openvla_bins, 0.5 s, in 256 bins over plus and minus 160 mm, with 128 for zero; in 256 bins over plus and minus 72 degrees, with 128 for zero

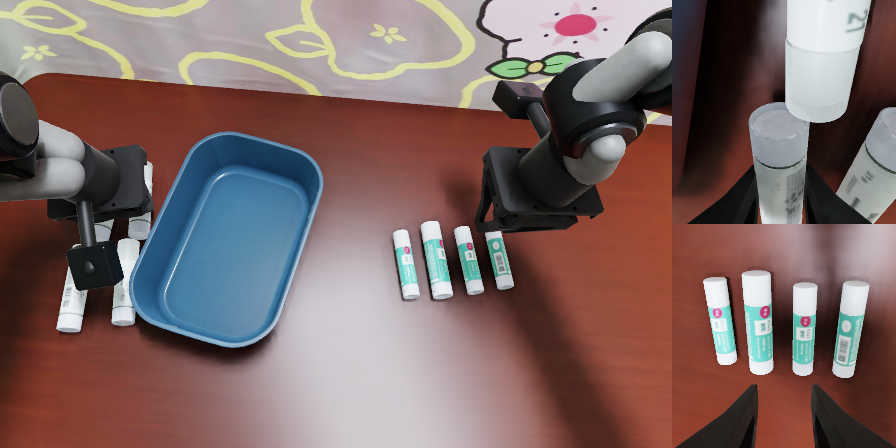R 165 -1 554, -25 43 87, 96 1 27, 28. L -234 -23 629, 13 23 97, -98 15 10, 23. Camera 601, 5 -41 -91

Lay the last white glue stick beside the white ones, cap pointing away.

128 128 128 128 128 128 79 132 126 131 128 129 128 94
